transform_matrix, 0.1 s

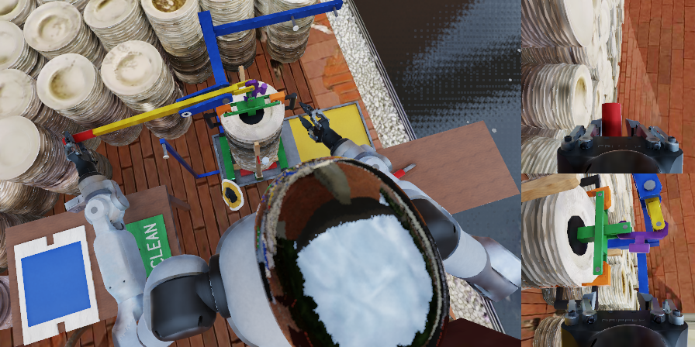R 404 -179 629, 90 33 -27, 29 0 96, 59. L 527 537 622, 94 30 -16, 13 12 98, 34. Camera 50 58 1474, 22 -6 -97, -28 -96 0
right matrix: -0.313 0.291 0.904 0.404 0.945 -0.005 0.328 -0.179 0.100 0.957 -0.273 0.629; gripper: 0.059
left matrix: -0.310 0.132 0.942 0.527 0.948 0.118 0.295 0.537 -0.072 0.984 -0.161 0.622; gripper: 0.034

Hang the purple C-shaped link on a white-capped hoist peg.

right matrix: -0.330 0.217 0.919 0.420 0.936 -0.052 0.348 -0.155 0.123 0.975 -0.186 0.633; gripper: 0.060
left gripper: 0.033
